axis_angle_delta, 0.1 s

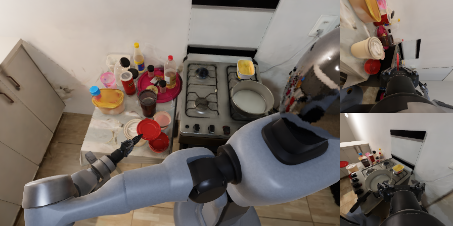R 303 -458 383, 75 31 -59, 39 -92 1, 102. L 323 330 250, 51 -84 -21, 1 -23 97, 7. Camera -106 342 1113, 49 -18 -85, -33 -94 0

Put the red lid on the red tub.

left position: -1.5 -3.2 -0.6; rotation: -0.99 -0.08 -0.10 5.0; gripper: 0.0
